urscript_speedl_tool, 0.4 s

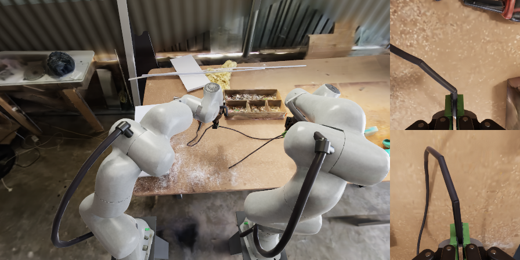R 465 948 578, -23 97 -5, 10 -2 -99, 8. L 100 985 674, 11 99 9, 15 -10 98, 7. Camera 1112, -2 84 55, 100 3 0

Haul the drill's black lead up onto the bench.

speedl(in_tool([0.096, 0.028, 0.065, 0.01, 0.00, 0.07]), a=5) # right
rq_move(255) # right
speedl(in_tool([-0.048, -0.034, 0.066, 0.06, -0.02, -0.07]), a=5) # left
rq_move(254) # left
